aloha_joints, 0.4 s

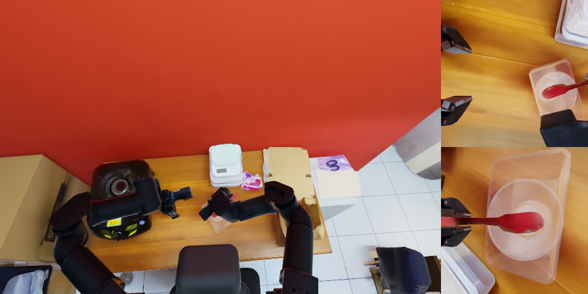R joints -75 -18 118 -101 16 57 67, 418 -84 94, 20 -26 -94, 80 60 0, 14. L joints -85 52 -103 -119 61 66 -17, 370 182 161, 2 -17 -98, -97 -24 2, 63. Camera 77 -41 1329, 47 0 -88, -3 -100 -1
[-1.478, 0.909, -1.800, -2.074, 1.069, 1.147, -0.299, 0.59, -1.302, -0.316, 2.054, -1.761, 0.276, 1.000, 1.172, 0.13]

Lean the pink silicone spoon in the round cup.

[-1.478, 0.909, -1.800, -2.074, 1.069, 1.147, -0.299, 0.60, -1.294, -0.315, 2.052, -1.760, 0.281, 1.014, 1.176, 0.28]
